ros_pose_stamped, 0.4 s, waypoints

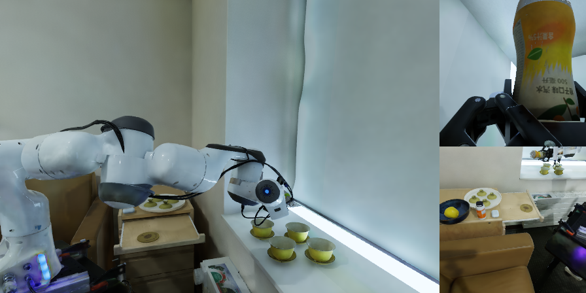R 757 -372 216, 87 36 -33, 43 -25 87, 60. Camera -204 -847 558, 77 62 -13, 62 -78 -1
pose: {position: {x: 0.7567, y: -0.3725, z: 0.2159}, orientation: {x: 0.581, y: 0.571, z: 0.537, w: 0.218}}
gripper: {position: 0.0604}

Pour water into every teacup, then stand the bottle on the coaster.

pose: {position: {x: 0.7531, y: -0.3843, z: 0.1989}, orientation: {x: 0.594, y: 0.558, z: 0.539, w: 0.216}}
gripper: {position: 0.0201}
